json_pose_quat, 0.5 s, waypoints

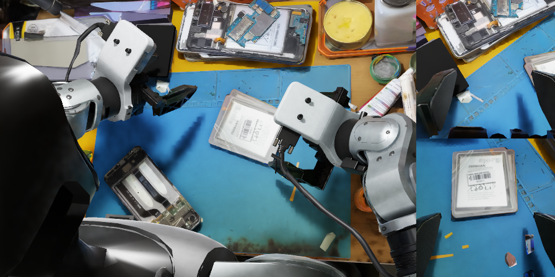R 214 -97 35, 23 73 -64, 94 -35 -6, 82. L 278 62 70, 57 -44 -69, -59 -80 2, 70. Camera 5 -201 729, 26 28 -92, 13 -96 -26
{"right": {"position": [0.214, -0.097, 0.035], "rotation": [0.262, -0.751, -0.506, -0.333], "gripper": 0.082}, "left": {"position": [0.278, 0.062, 0.070], "rotation": [0.132, 0.874, -0.284, 0.370], "gripper": 0.070}}

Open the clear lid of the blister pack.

{"right": {"rotation": [0.263, -0.751, -0.507, -0.333]}, "left": {"position": [0.277, -0.021, 0.070], "rotation": [0.256, 0.736, -0.520, 0.350]}}
